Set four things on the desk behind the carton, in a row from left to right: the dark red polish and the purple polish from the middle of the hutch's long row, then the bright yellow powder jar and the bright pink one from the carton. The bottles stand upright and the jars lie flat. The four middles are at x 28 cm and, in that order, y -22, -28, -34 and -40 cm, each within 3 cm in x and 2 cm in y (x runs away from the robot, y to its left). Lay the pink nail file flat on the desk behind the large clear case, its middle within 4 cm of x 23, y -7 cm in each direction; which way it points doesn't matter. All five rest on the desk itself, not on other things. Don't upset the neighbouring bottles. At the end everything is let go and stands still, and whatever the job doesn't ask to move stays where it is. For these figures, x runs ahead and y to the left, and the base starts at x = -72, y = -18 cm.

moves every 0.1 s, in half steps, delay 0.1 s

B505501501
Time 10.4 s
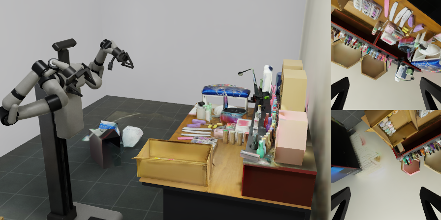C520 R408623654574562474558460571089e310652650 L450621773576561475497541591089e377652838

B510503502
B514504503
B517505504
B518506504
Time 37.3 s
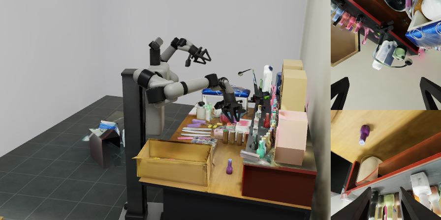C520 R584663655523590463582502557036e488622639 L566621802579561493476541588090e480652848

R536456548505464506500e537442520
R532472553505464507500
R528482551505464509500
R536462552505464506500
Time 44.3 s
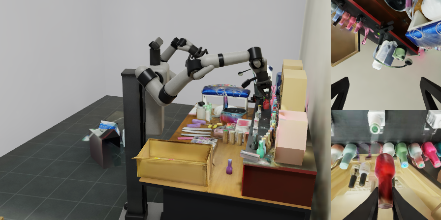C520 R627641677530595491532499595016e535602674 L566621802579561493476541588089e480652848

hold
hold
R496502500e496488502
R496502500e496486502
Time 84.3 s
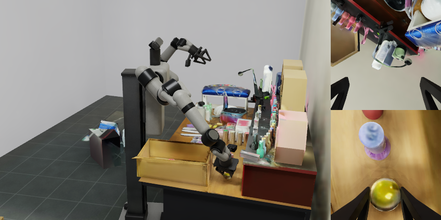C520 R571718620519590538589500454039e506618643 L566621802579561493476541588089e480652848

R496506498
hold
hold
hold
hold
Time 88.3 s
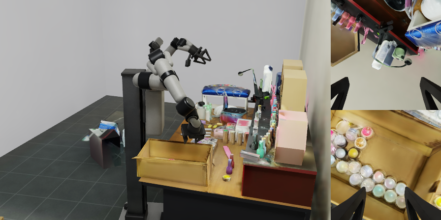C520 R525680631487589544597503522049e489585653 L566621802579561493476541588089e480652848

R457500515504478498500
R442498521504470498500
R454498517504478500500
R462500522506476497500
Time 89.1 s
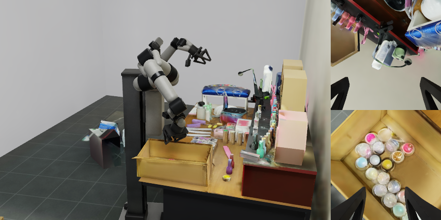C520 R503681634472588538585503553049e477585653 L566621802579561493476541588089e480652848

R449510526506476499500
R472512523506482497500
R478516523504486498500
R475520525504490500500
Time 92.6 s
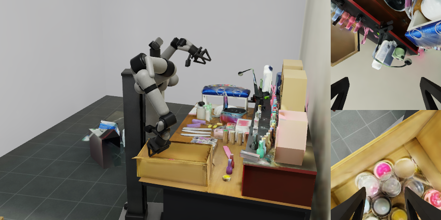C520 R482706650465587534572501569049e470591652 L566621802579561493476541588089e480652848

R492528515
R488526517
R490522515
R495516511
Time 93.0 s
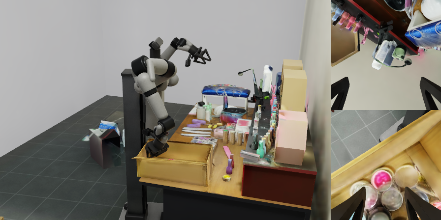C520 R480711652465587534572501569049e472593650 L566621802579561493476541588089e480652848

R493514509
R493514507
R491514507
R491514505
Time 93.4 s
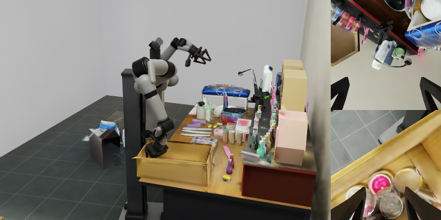C520 R479714654466587535572501570049e472595650 L566621802579561493476541588089e480652848

R492512503
R494506501
R496502498
R496502498
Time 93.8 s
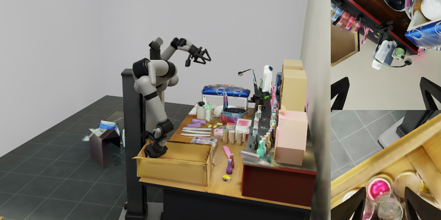C520 R479715655466587535572500570050e473596649 L566621802579561493476541588089e480652848

R496502498
R496502498
R496502498
R496502498
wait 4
R496502498
R494504499
R494508501
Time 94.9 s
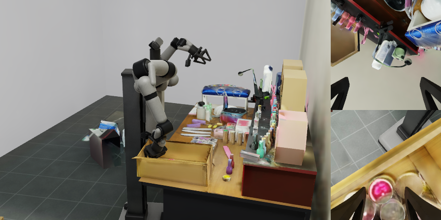C520 R478716654465587535572500570050e473596649 L566621802579561493476541588089e480652848

R496512500
R498512500
R498510500
R500508502
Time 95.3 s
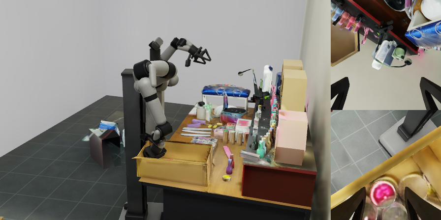C520 R477718654465587535572500570050e474597648 L566621802579561493476541588089e480652848

R500508502
R500504500500500500495
R500502500500500500495
R500500500500500500491
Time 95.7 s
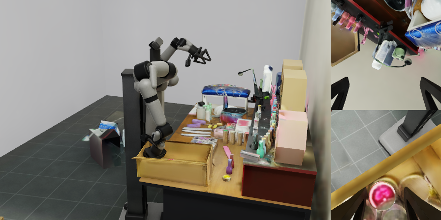C520 R477719654465587535572500570046e474598648 L566621802579561493476541588089e480652848

R500500500500500500491
R500500500500500500491
R500500500500500500491
R500500500500500500491
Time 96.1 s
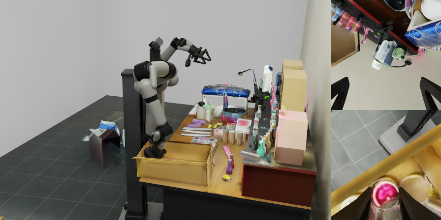C520 R477719654465587535572500570035e474598648 L566621802579561493476541588089e480652848

R500500500500500500491
R500500500500500500495
R500500500500500500495
R502488498500500500495
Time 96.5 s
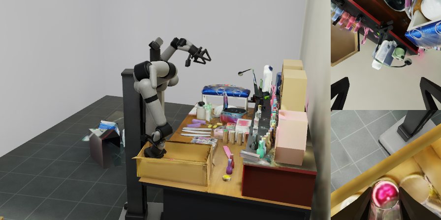C520 R477719654465587535572500570034e474598648 L566621802579561493476541588089e480652848

R504476498500500500505
R509452493
R515430490
R528412479
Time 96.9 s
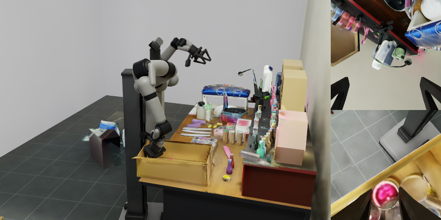C520 R477714654465586536572501569034e472595649 L566621802579561493476541588089e480652848

R535402470
R535400468
R533402470
R526418477e504464522
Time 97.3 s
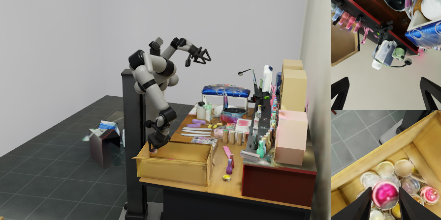C520 R483695648465587536572500569034e468586654 L566621802579561493476541588089e480652848

R520432480e510468517
R502464500
R495488509
R499496510
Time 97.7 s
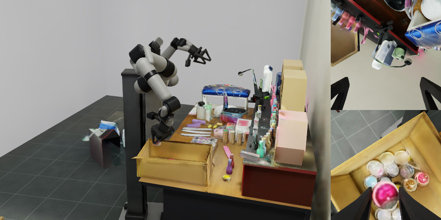C520 R487685643466588533572502569034e469581657 L566621802579561493476541588089e480652848

R501496510
R501496510
R501496508
R501494508
R501494508
R501494508
R501496508
R501496508
R503496506
R503496506
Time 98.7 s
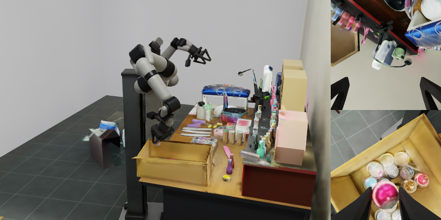C520 R487685644466587534572501569034e469581657 L566621802579561493476541588089e480652848

R503496506
R501496506
R501496506
R501498506
R503496506
R503496506
R501496506
R500498504
R500496504
R500496504
R502496504
R502496504
R514496498500506500500
R528494495498512500500
R548494481494520499500
R559494469490530499500
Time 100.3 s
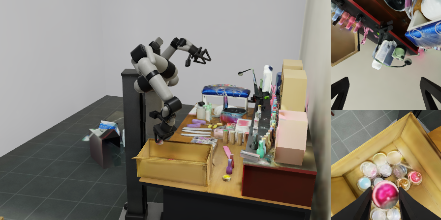C520 R491684645469587538576499565034e472581657 L566621802579561493476541588089e480652848

R563496467488534499500
R561494469490532501500
R538496476492522503500
R539496473492522501500
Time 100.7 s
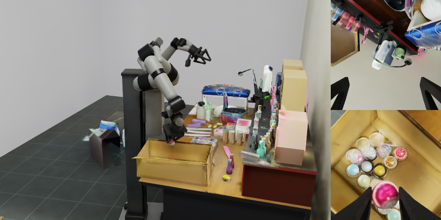C520 R505683640479590539589500547034e479580656 L566621802579561493476541588089e480652848

R551496472490530501500
R547494473490522501500e537492508
R542494475492522501500e537492508
R553494472492528501500
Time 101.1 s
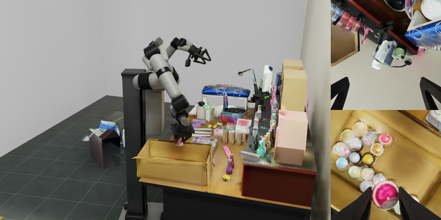C520 R515682636487591539595501530034e485580657 L566621802579561493476541588089e480652848

R545494475490520501500
R542494477490522501500
R554494476492530501500
R546494481494520501500
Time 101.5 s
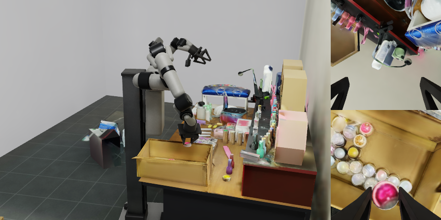C520 R525681632495593536599501511034e491579658 L566621802579561493476541588089e480652848

R546494479492518501500
R555494472490526501500
R556492476492522499500
R552492476494518501500
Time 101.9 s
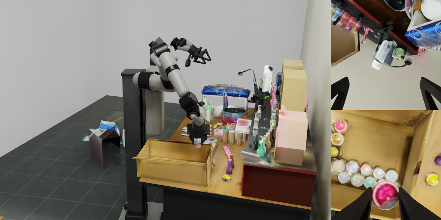C520 R537681628501595532600500494034e495579659 L566621802579561493476541588089e480652848

R559494473494520501500
R566492475494518499500
R562494477496512500500
R564496475498506502500
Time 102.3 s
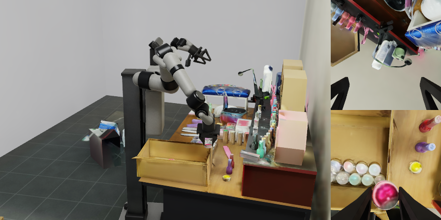C520 R549679623506596528598499481034e498581658 L566621802579561493476541588089e480652848

R554498480500504500500
R544520483
R546538483
R535534490
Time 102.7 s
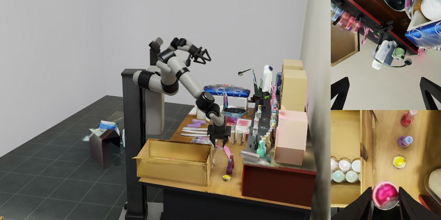C520 R561680618507596526598498479034e501587654 L566621802579561493476541588089e480652848

R511546495
R504562496
R506552499
R500554500
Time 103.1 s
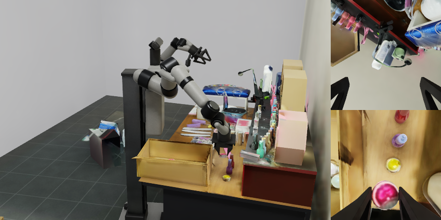C520 R564690618506596528598500479034e504595650 L566621802579561493476541588089e480652848

R504560496
R504546500e496536482
R499552492e494546479
R511560489
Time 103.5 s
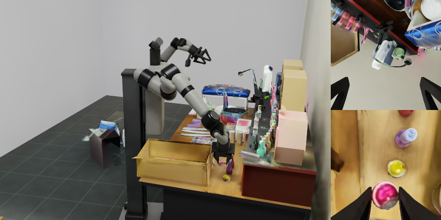C520 R564701617506596527598500479034e505603647 L566621802579561493476541588089e480652848

R516558478
R503554470
R497534476
R494522483
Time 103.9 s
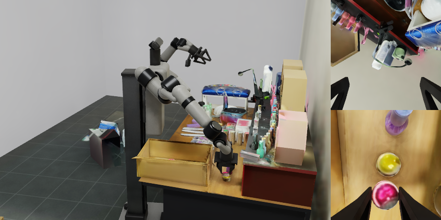C520 R567711612507596526598499478034e505615643 L566621802579561493476541588089e480652848

R496514482
R498510478
R492512487
R495508492
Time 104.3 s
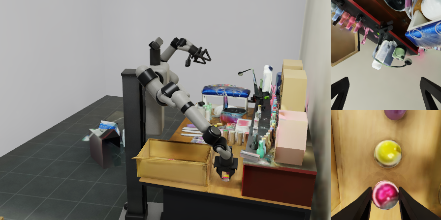C520 R566714607507596526598499478034e505622643 L566621802579561493476541588089e480652848

R500506498
R504506500
R502510500
R500512500
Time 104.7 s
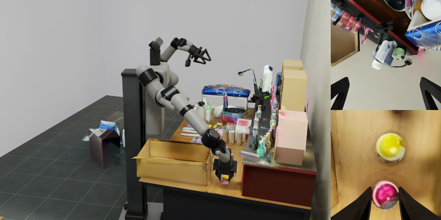C520 R565717606507596527597499477034e505626642 L566621802579561493476541588089e480652848

R502510500
R502504502
R504498504
R506494503
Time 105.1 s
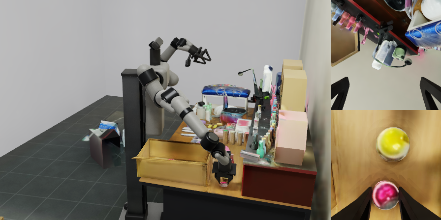C520 R565719605507596527597500477034e505629642 L566621802579561493476541588089e480652848

R506494503
R507494505
R505494506
R507494505
R505494506
R505496506
R504496504
R505496506
R507494505
R507494505
R505494506500498500514
